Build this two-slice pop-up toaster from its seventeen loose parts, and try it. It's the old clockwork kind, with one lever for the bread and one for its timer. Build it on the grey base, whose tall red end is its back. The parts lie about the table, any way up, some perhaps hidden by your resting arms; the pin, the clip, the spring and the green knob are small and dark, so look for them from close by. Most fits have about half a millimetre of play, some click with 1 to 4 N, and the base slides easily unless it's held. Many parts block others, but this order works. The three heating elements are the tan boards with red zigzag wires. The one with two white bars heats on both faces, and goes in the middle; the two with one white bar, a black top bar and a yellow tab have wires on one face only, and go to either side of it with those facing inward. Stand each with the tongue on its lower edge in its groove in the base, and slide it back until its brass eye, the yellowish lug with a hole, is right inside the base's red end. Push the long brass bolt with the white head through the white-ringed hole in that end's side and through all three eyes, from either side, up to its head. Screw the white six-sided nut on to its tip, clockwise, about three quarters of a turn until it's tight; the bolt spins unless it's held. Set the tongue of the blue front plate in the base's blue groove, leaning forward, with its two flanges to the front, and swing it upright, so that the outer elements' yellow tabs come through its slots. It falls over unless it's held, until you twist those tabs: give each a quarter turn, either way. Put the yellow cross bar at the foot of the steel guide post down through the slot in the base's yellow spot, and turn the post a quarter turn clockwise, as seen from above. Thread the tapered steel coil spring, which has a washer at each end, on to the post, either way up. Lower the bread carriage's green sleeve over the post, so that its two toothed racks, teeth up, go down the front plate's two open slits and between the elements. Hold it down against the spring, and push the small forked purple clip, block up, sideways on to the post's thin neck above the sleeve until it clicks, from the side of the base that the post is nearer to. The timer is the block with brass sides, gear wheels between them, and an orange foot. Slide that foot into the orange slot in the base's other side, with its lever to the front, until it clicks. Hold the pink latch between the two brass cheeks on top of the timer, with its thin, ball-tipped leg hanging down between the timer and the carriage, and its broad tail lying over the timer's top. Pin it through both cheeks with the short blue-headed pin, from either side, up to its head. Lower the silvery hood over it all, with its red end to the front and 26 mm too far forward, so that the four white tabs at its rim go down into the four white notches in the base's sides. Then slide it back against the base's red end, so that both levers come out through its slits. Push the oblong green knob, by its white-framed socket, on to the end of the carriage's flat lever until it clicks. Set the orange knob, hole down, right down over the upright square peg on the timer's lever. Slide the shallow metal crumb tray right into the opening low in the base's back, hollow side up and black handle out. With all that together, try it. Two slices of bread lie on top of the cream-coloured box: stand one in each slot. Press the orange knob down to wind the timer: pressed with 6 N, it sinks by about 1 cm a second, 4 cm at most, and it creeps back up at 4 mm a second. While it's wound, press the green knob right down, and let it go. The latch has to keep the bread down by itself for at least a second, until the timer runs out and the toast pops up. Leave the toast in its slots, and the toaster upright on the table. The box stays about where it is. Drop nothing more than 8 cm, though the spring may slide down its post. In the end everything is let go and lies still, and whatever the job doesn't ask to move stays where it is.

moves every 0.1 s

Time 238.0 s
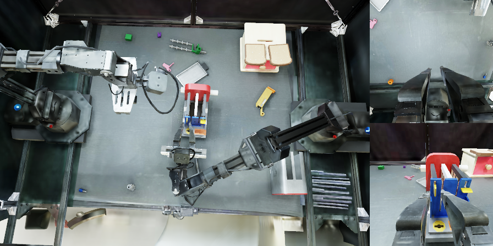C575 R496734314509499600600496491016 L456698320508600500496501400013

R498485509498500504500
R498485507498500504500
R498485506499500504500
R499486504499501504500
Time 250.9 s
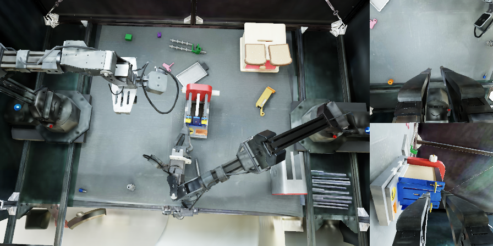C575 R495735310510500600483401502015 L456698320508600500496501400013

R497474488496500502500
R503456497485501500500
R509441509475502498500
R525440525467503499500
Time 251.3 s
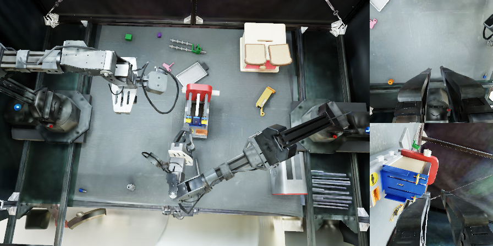C575 R497725309512513598478404516015 L456698320508600500496501400013

R539451538463504499500
R552465542459506501500
R560473539457508503500
R563481525455508506500
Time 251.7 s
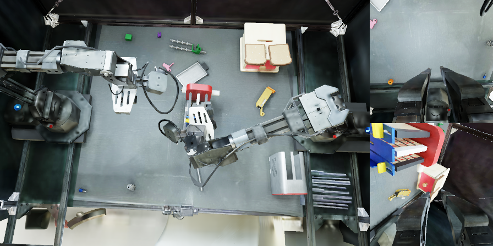C575 R517711323520562576481426565015 L456698320508600500496501400013

R563485513453508510500
R553486499455507514500
R543484491457507517500
R530483485463505518500 L511505494499507498500
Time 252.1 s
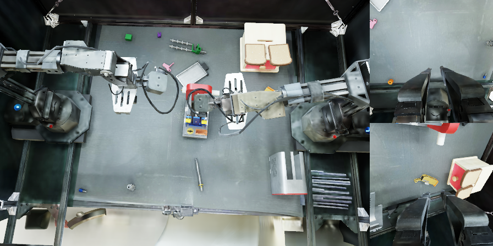C575 R534706323515592537495464593015 L456698320508600500496501400013

R521482483468505519500 L522509487498515497500
R512482484475504518500 L537516477497526496500
R507483485480503516500 L547520469496532494500
R501491490488502509500 L553526462496535492500
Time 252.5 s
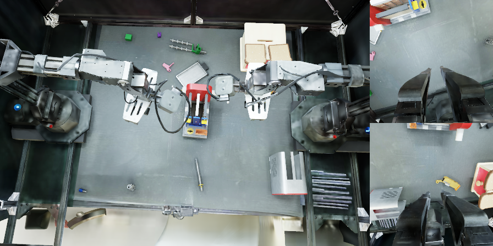C575 R541699318495600505504495600015 L466703314512599495468498405013

R498497495494501504500 L554529459496536491500
R496501498 L553530456496536490515
R496502499 L551532456496535490515
R496502500 L548534455497533490508
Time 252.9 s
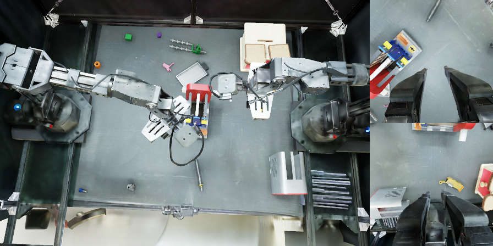C575 R542697317492600501504499600015 L487717298517597483425501433027

R495502500 L545537454497532489500
R495502500 L540539454498529489500
R495501500 L536540455498527489500
R495501500 L529540460498523491500
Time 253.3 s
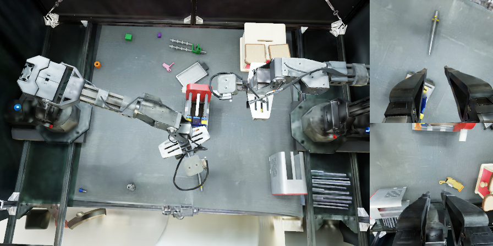C575 R542697317492600501504499600015 L500733282519595474407509465027

R495501500 L524539466499519493500
R495501500 L517535473499514495500
R495501500 L512531477499511496500
R496501500 L508524483499507497500
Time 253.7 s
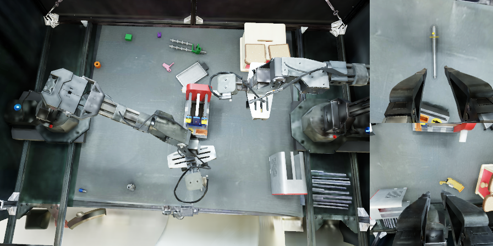C575 R541698317491600501504500600015 L505747274518594471403513482027

R497501500 L505519488499504498500
R498501500 L503508493
L502500495
L502495497
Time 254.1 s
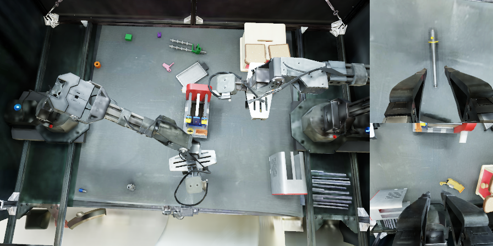C575 R541698317491600500505500600015 L505752272518594470402514484027

L502493497
L502493497
L502493497
L502493497
L502493497
L501494497
L501494498
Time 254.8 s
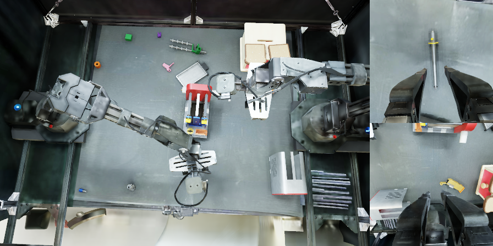C575 R541698317491600500505500600015 L505752272518594470402514484027

L501495499
L501495499
L501495499
L501495499
L501495500
L501495499
L501495499
L501495500
L501496500
L501495500
L501498500500500500500
L500500500500499500500
L501503499
L501506499
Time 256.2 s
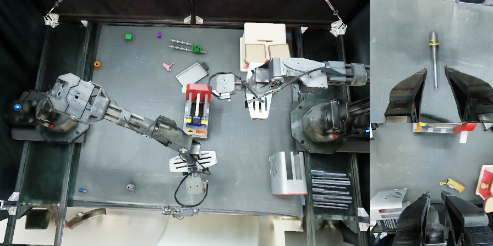C575 R541698317491600500505500600015 L506752271519593470402515485027

L500508498
L500510498
L500511499
L500512499
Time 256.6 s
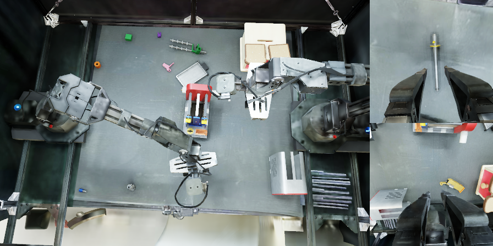C575 R541698317491600500505500600015 L506752270520593470402515485027

L500513499
L499513499
L499511500
L498510500
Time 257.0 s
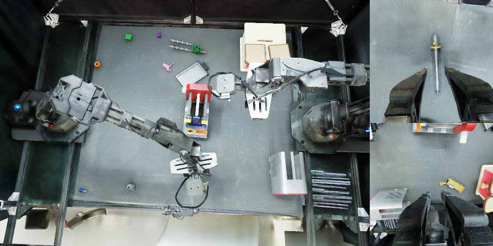C575 R541698317491600500505500600015 L507753270520593470402516484027

L498509500
L498509501
L498509500
L498509501
L498508500
L498508500
L497509501
L497509501
L498507501
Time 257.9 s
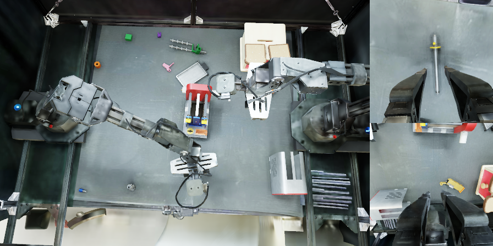C575 R541698317491600500505500600015 L507754270519593470402515485027

L498506500
L498506501
L498506501
L498506500
L498506500
L498506501
L498506501
L498506501
L498506501
L498506500
L499505501
L499503501
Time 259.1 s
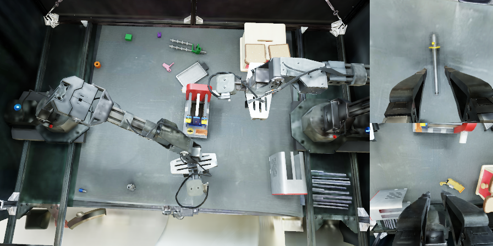C575 R541698317491600500505500600015 L506755270519594470402515484027

L499502501
L499502501
L499502501
hold
L499502501
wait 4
L500503500
L500505500
L500506499
